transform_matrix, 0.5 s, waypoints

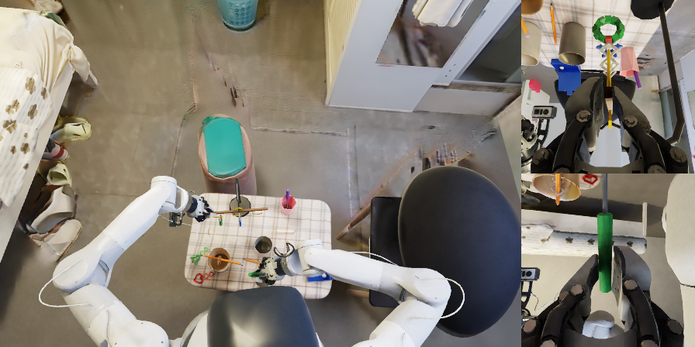R 250 15 235, -15 68 -72, -97 -25 -3, 13. L 455 198 246, 8 -50 -87, 99 15 0, 8. Camera 77 6 1433, 42 2 -91, 7 -100 2
right matrix: 0.205 -0.967 -0.151 0.250 -0.690 -0.252 0.678 0.015 -0.694 -0.035 -0.719 0.235; gripper: 0.013
left matrix: -0.133 0.988 0.077 0.455 0.855 0.154 -0.495 0.198 -0.501 0.000 -0.865 0.246; gripper: 0.008

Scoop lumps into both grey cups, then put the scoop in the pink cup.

right matrix: 0.142 -0.987 -0.081 0.272 -0.699 -0.158 0.698 0.008 -0.701 -0.042 -0.712 0.239; gripper: 0.000
left gripper: 0.000
